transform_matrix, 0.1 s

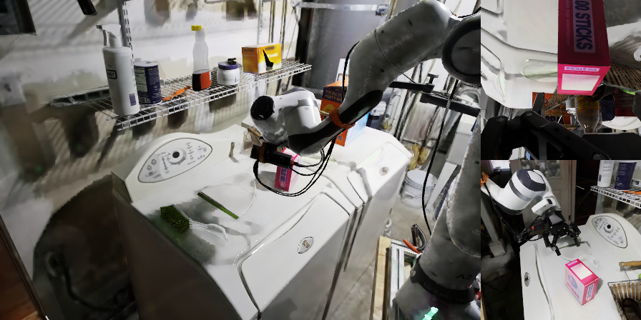R 498 -274 184, -4 -73 -68, 100 -4 0, 85. Camera 255 665 673, 36 -79 -50, -90 -43 4
matrix: 0.027 0.999 -0.036 0.498 0.679 -0.044 -0.733 -0.274 -0.734 -0.004 -0.679 0.184; gripper: 0.085

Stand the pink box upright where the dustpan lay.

matrix: 0.028 0.999 -0.037 0.498 0.680 -0.046 -0.732 -0.275 -0.733 -0.005 -0.680 0.182
